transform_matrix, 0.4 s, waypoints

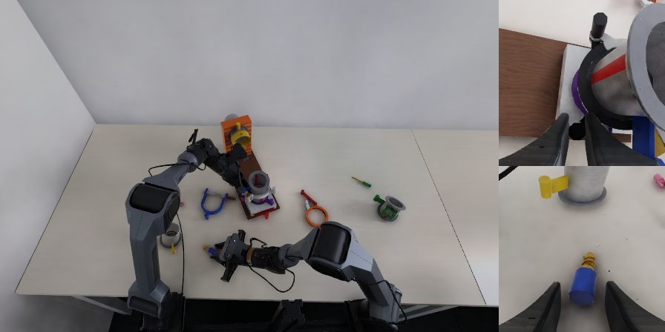R 167 157 17, 24 84 -49, 96 -29 -3, 34. L 390 79 95, 3 -53 -85, -86 -45 25, 12. Camera -117 41 929, 57 2 -82, 3 -100 0
right matrix: 0.163 0.958 0.237 0.167 0.462 -0.286 0.840 0.157 0.872 -0.027 -0.489 0.017; gripper: 0.034
left matrix: 0.508 -0.861 0.028 0.390 -0.725 -0.445 -0.525 0.079 0.465 0.247 -0.850 0.095; gripper: 0.012

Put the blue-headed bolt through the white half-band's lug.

right matrix: 0.161 0.958 0.237 0.168 0.458 -0.285 0.842 0.161 0.874 -0.027 -0.485 0.016; gripper: 0.033
left matrix: 0.506 -0.862 0.028 0.390 -0.726 -0.444 -0.525 0.079 0.465 0.246 -0.850 0.095; gripper: 0.000
